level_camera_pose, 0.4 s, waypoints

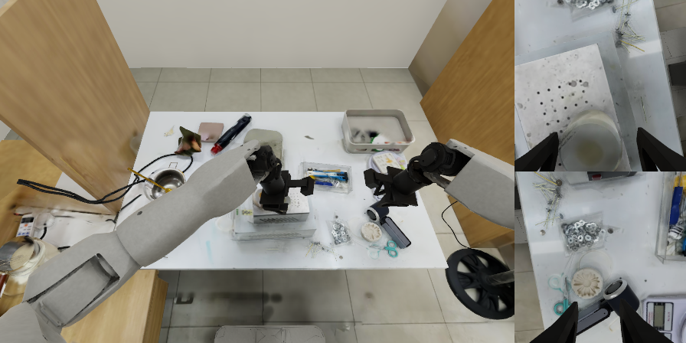R 349 653 319, -26 97 2, 9 0 100, 34. L 79 678 321, 36 93 -9, -20 -2 -98, 63. Base. Head 0 58. Camera 856, 0 85 53, 100 0 0
R587663330474597502509500600034 L520669330536593491480498402063 B500500500 E500500

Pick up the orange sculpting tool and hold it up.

R587663330474597502509500600035 L513653329538592493480501402064
